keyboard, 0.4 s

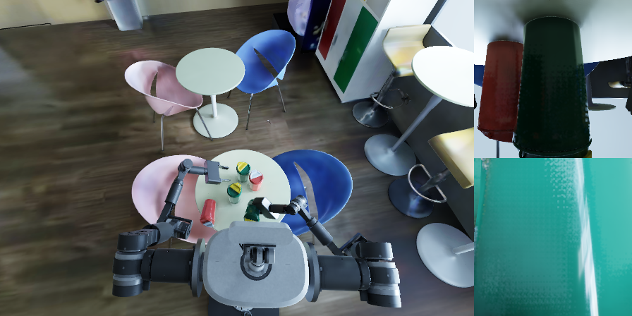R 99 1380 523, -59 74 32, 62 67 -41, 74. L -61 1380 739, 87 47 12, -13 -1 99, 80. Camera 1456, 0 85 53, 100 0 0

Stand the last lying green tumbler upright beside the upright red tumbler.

R> d6 f1 w21 k25 e25 j23 x41
